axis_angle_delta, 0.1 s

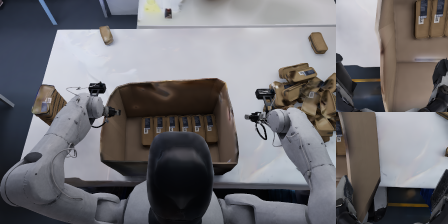R 399 -400 439, 49 0 -87, 1 -100 0, 119. L 435 302 420, 36 0 -93, -1 -100 0, 119. Camera -15 12 1351, 44 0 -90, -1 -100 0

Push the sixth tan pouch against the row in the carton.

right position: 0.0 0.0 0.0; gripper: 12.0
left position: -0.9 6.8 0.3; rotation: -0.04 -0.87 0.49 2.2; gripper: 11.9
